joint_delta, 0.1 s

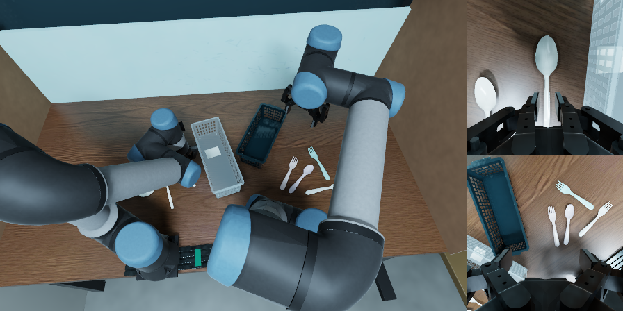R joints -205 -116 116 -90 -90 18, 333 -259 318, 0 0 -100, -68 -74 0, 85. L joints -216 -94 144 -143 -93 -52, 345 151 67, 1 -7 -100, 27 -96 7, 22. Camera -194 -14 992, 52 -3 -86, -8 -100 -2

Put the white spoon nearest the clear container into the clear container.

L498563519418500498500
